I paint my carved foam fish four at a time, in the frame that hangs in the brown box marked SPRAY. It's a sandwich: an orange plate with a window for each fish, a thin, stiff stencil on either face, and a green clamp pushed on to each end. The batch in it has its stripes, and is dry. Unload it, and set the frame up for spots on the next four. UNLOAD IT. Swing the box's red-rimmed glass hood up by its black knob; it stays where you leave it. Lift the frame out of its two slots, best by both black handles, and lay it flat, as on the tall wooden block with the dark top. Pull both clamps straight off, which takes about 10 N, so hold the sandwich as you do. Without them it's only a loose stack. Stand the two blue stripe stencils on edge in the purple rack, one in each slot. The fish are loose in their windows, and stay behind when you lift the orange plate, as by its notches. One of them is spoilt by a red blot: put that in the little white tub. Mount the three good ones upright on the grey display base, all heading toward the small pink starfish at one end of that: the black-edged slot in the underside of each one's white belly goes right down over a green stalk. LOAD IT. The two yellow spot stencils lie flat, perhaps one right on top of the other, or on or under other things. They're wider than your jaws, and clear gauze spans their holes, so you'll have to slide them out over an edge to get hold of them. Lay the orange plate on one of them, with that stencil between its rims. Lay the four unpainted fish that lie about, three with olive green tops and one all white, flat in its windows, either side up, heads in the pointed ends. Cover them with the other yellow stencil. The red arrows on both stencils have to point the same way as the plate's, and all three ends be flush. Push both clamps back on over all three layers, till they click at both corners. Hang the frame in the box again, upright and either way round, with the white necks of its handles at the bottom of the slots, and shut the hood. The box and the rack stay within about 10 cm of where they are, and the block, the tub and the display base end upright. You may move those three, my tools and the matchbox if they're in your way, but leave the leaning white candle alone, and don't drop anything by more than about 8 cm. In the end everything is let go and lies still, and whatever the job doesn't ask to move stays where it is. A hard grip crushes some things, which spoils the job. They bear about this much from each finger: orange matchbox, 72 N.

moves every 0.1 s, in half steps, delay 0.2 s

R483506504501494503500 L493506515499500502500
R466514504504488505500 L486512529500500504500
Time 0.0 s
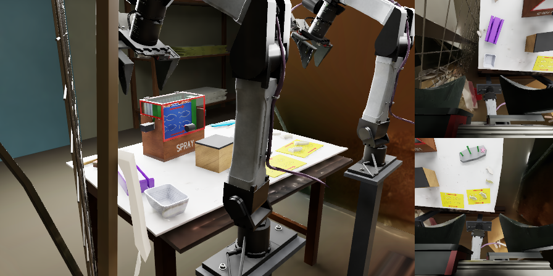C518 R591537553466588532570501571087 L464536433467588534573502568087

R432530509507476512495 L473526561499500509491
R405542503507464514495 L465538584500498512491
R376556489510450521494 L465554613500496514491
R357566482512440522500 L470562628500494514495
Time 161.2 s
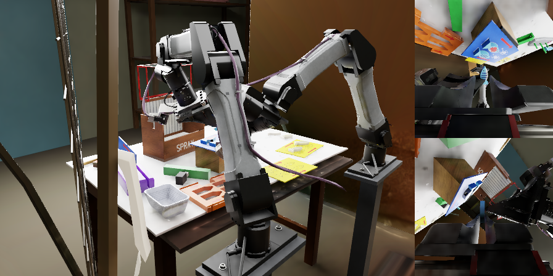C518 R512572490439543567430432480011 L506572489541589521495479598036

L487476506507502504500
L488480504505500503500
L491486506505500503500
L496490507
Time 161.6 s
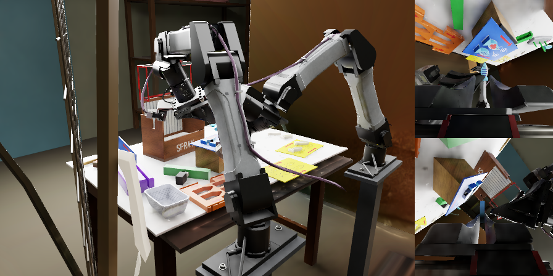C518 R512572490439543567430432480011 L504569489541589522495478597036

L496490507
L496490507
L496490507
L497494505
L498496503
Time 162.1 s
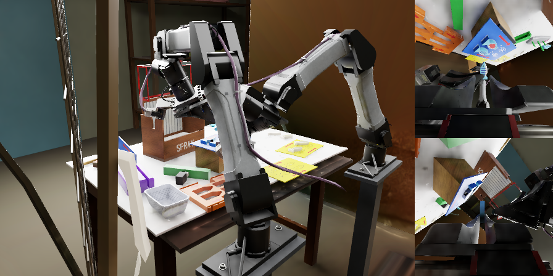C518 R512572490439543567430432480011 L504568490540589523495477597036

hold
hold
hold
hold
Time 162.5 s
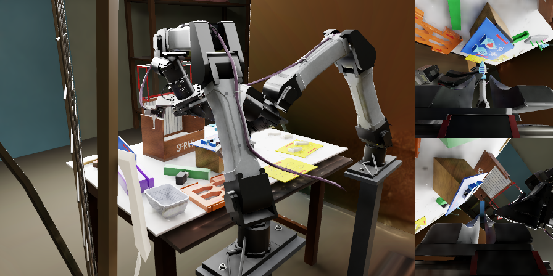C518 R512572490439543567430432480011 L504568490540589524496476597036

R509492487
R520482473
R539472473488510511490 L503500499503506502500
R553458473477518525490 L504500500505510503500
R559458505460538548490 L506498499506512506500
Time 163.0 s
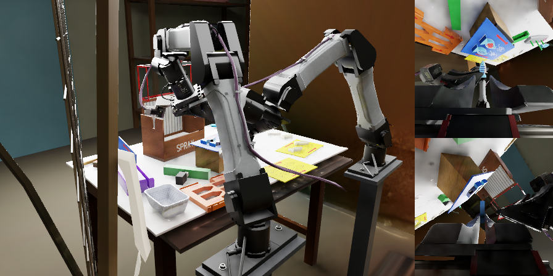C518 R517574490444546569424438480011 L504568490540589524496475597036

R560456536446556565490 L506498499506514506500
R563456550440568578490 L506496499511518509500
R564464556440574582490 L507496500514524511500
R562472552441576584490 L508496498516528513500
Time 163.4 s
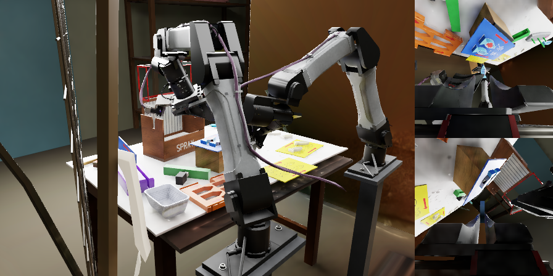C518 R529574493453549573432427506011 L504568490539589525502472596036

R561478546444576583490 L510494499517530514500
R550484544450578584490 L513494501520536517500
R541486543453578584490 L515492503523542520500
R526492545459580585490 L514490504526546522500
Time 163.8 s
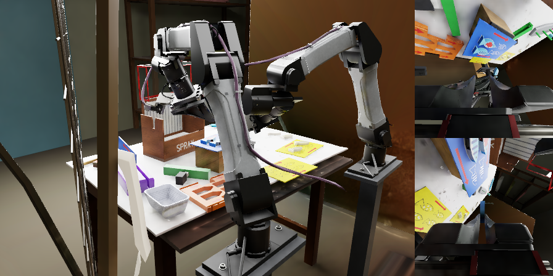C518 R540572503466553578468416543011 L504568489539589524515468593036

R513490546464578586490 L512490503528546523500
R492490552468578586490 L511492502526546522500
R479490558472578587490 L512494500525548523500
R462494570476578585490 L513494499525548523500
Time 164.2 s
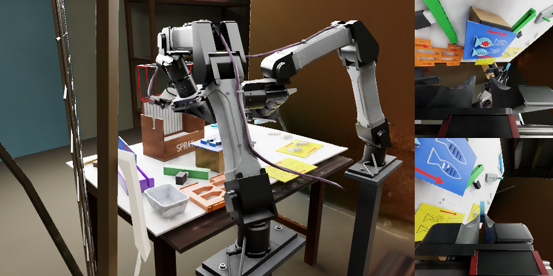C518 R545575513481556581519421559011 L505569490537589526537461584036

R452504578480576582490 L513494501525550523500
R439518599485574578490 L514496500524550522500
R431524615489572576490 L513496499524550522500
R430522634494570575490 L512498500524548522500
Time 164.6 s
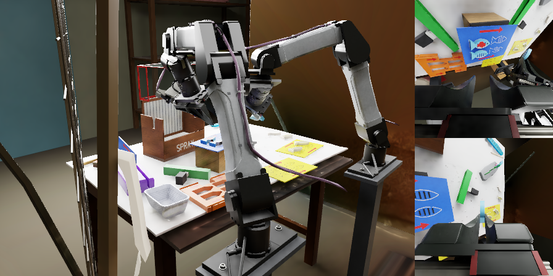C518 R541575525491558581564440549011 L505570490535590526556458571036

R436518644498568573490 L513500499524548522500
R448512650500564569490 L514502497521550523500
R457510655504562567490 L515502495519550522500
R474512636505552558490 L514498497521550523500
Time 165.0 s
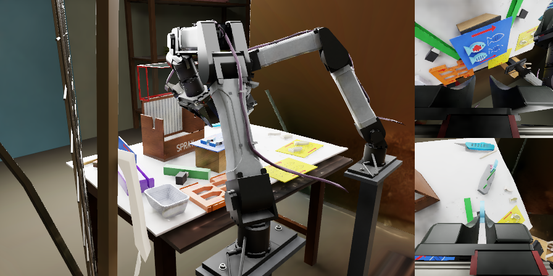C518 R531582552504559581596475514011 L506572491532591527576458549036

R486518617507544552490 L512500496521550523500
R501522565504526534490 L512502496519550522496
R510524525502512518490 L512498496519550522500
R513520499500504507490 L513496499521550523500
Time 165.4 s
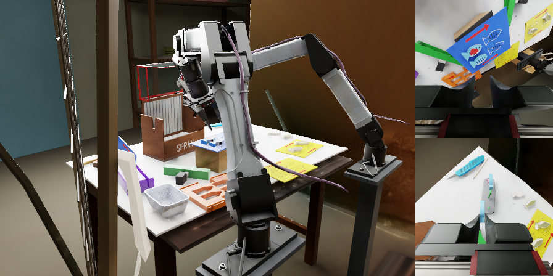C518 R529586574510558581599502487011 L507575491531591526589463527036

R504500493 L513498499521550523500
R492478497503500509490 L514496500521550523500
R491472499503498509490 L513492501522550521500
R491472499505498508490 L512490503522550521500
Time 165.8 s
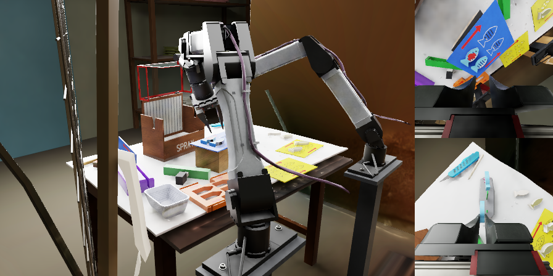C518 R532592574512559580599500485011 L507578492529592526595469505033

R492472497503498507490 L512490500522550521500
R496472500503498507490 L513490501519550522500
R497474501503500507490 L514488504519550522500
R498482499 L515488507521550523500
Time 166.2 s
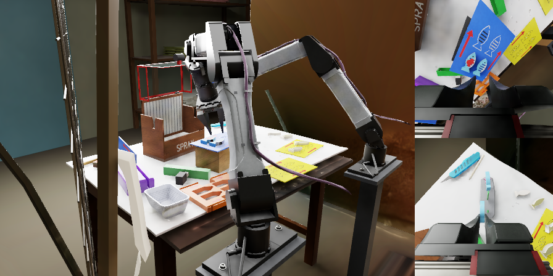C518 R532591574511558580599503485011 L508580494527593526595479478033

R500496500 L515488507520550520500
L512488503519546519500
L513486506517542518500
L514486504517540518500
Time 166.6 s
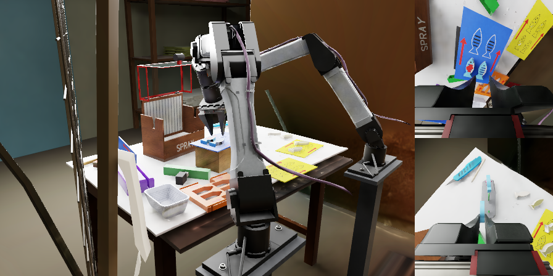C518 R531589574509558581599505485011 L509582496525593526589489455033

L516486505516538515500
L513490501514530511500
L513492499512524510500
L512494496512518508500
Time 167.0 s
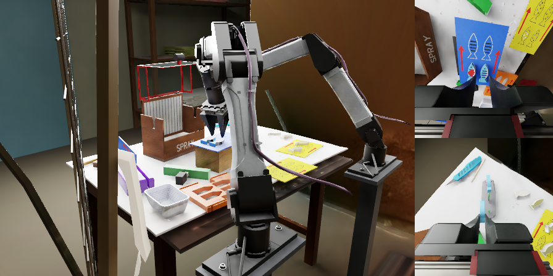C518 R531589574509558581599505485011 L509583497523594527581496441033

L514494497510516507500
L514486497508510505500
L515480495508508503500
L515480495508506503500
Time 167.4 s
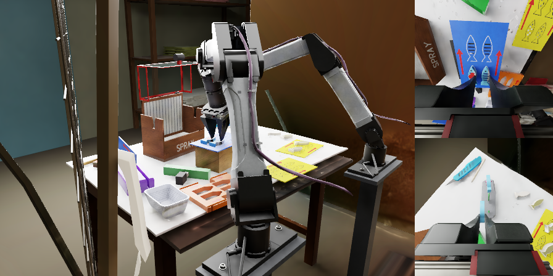C518 R531589574509558581599505485011 L509586498523594527576500435033

L515480495508504503500
L515480495506504502500
L515480495507504500500
L511482498507502500500
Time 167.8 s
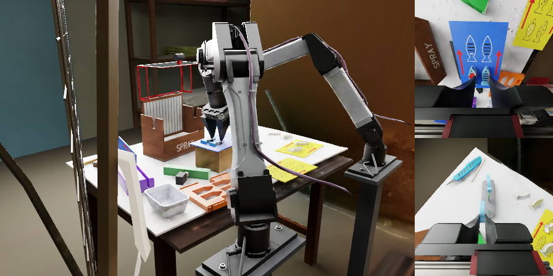C518 R531589574509558581599505485011 L509585498522594527575501434033

L506486499
L504494498
hold
L503504499
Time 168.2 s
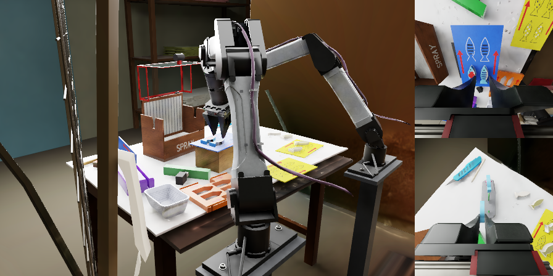C518 R531589574509558581599505485011 L510583497522593530574504433033

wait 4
R502502501 L503504499498502499500
R504502500 L504506500
R507504500 L504508500497504498500
R507504500 L504510500497506498500
R510504499 L504514500497506498500
R508502498 L504518500494506498500
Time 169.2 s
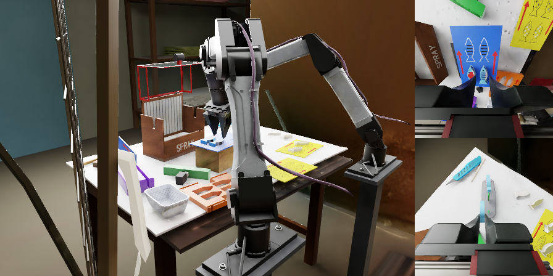C518 R532589574510558581599505485011 L511583497522593530574504433033

R511498498 L504522500492506497500
R509494497502498501490 L504526500492506497500
R508490498 L504528500492506497500
R507486500502498501490 L503530499491504496500
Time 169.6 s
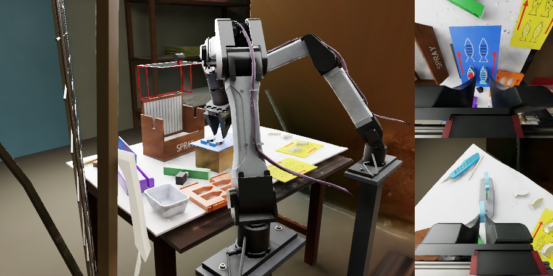C518 R533592574511559580599503485011 L511583497522593529573504431033

R507482500 L503532499489504498500
R509482501 L503536499489504498500
R509482501 L503532499489502498500
R508478503501500503490 L503530499491502496500
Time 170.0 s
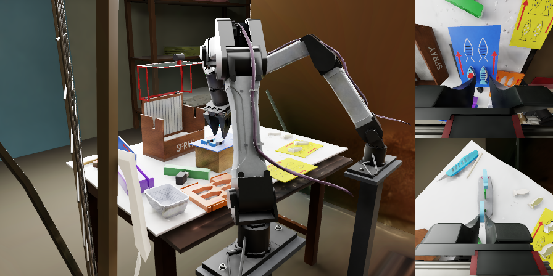C518 R534594573511559580599501485011 L511584497523593529572504431033

R505476503 L502528501491502496500
R505476503 L503528499491502496500
R502476504 L502526501492502497500
R502476504 L502524501492502497500
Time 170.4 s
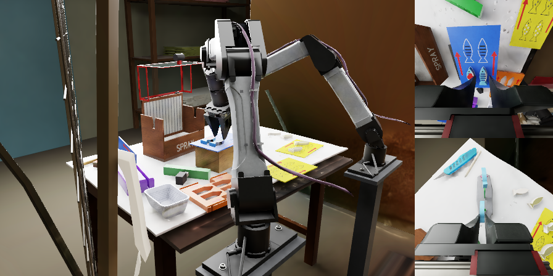C518 R535595573512559580599500485011 L511584497523593528572503431033

R502476504 L502518501494502498500
R502476504 L500508504
R502476504 L498496506
R502478504 L498494506
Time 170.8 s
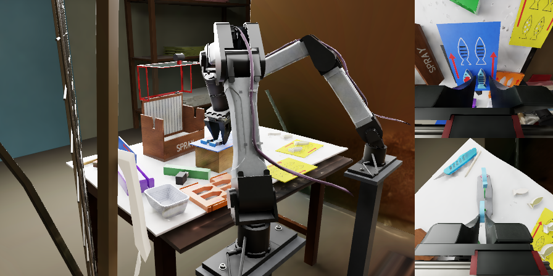C518 R535595573512559580599500485011 L512588497524594523571499430033

R502484504 L499496502
R503494502
hold
R501504498
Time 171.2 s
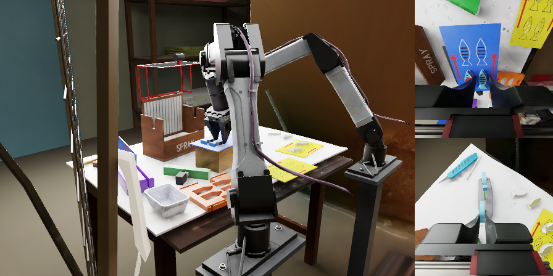C518 R535592574511558581599503485011 L512588497524594524571500430033

hold
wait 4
R502500501
hold
R503500502
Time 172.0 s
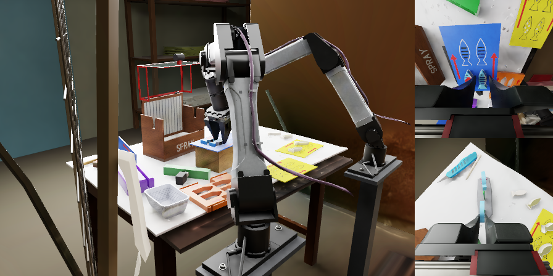C518 R535592573511559580599503485011 L512588497524594524571500430033

hold
hold
hold
hold
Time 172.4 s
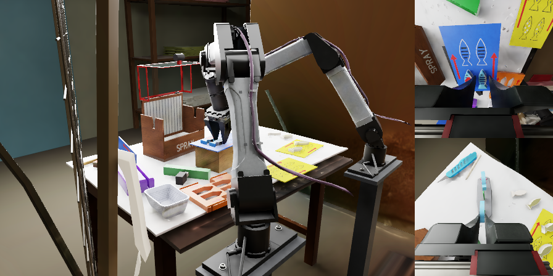C518 R536592574511559580599502485011 L512588497524594524571500430033

hold
R502498501
R503500499
R503500499
R504500500
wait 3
